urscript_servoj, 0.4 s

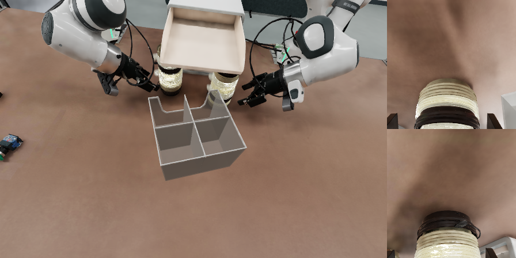R joints 13 22 16 -127 52 127 42, 370 -158 74, -41 56 -72, -81 -59 1, 89. L joints -9 16 -19 -138 -70 140 -41, 384 186 73, -17 -67 -72, 97 -24 0, 89. Camera 932 5 567, -59 2 -81, -9 99 9
servoj([0.2237, 0.3814, 0.2742, -2.2170, 0.8993, 2.2227, 0.7344]) # right
rq_move(0) # right
servoj([-0.1641, 0.2827, -0.3396, -2.4075, -1.2271, 2.4470, -0.7172]) # left
rq_move(0) # left

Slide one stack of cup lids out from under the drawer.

servoj([0.2528, 0.4665, 0.3058, -2.2156, 0.9520, 2.3162, 0.6899]) # right
servoj([-0.2046, 0.4045, -0.3646, -2.3530, -1.3068, 2.5289, -0.6482]) # left
